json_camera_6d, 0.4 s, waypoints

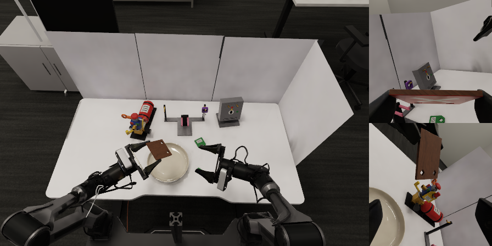R 61 138 818, -93 -22 28, 13 -94 -31, 94. L -122 111 827, 83 -48 28, 55 78 -29, 78. Camera 1028, 1 -55 -83
{"right": {"position": [0.061, 0.138, 0.818], "rotation": [-0.335, 0.248, -0.909, 0.133, -0.943, -0.306], "gripper": 0.094}, "left": {"position": [-0.122, 0.111, 0.827], "rotation": [0.075, -0.396, -0.915, 0.548, 0.783, -0.294], "gripper": 0.078}}

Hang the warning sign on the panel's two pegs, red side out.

{"right": {"position": [0.067, 0.097, 0.807], "rotation": [-0.137, -0.236, -0.962, 0.446, -0.882, 0.153], "gripper": 0.094}, "left": {"position": [-0.158, 0.068, 0.853], "rotation": [-0.305, -0.678, -0.669, 0.680, 0.337, -0.652], "gripper": 0.072}}
